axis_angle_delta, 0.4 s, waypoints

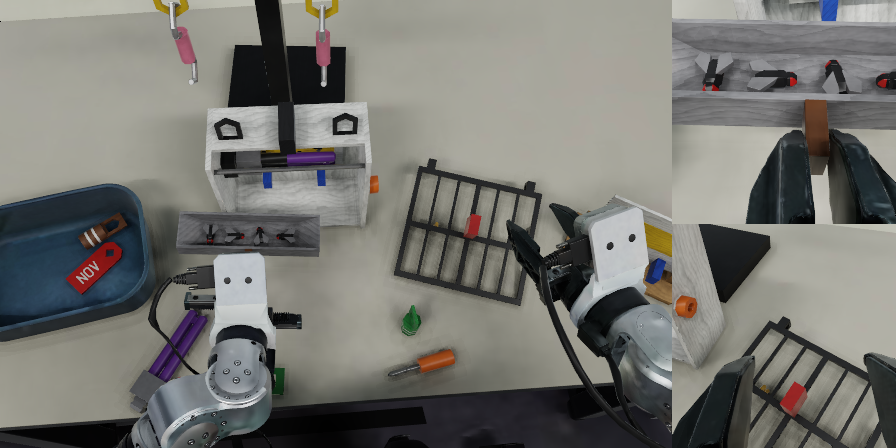R 293 -203 183, 89 29 -36, 30 -95 0, 43. L 303 86 79, 88 -1 -47, -5 -100 -8, 8. Camera 64 3 709, 41 -2 -91, -6 -100 0

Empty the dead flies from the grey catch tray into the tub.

right rotation: 0.35 -0.89 -0.28 0.1; gripper: 4.3
left position: -0.1 4.7 1.5; rotation: 0.38 0.54 -0.76 2.3; gripper: 0.0
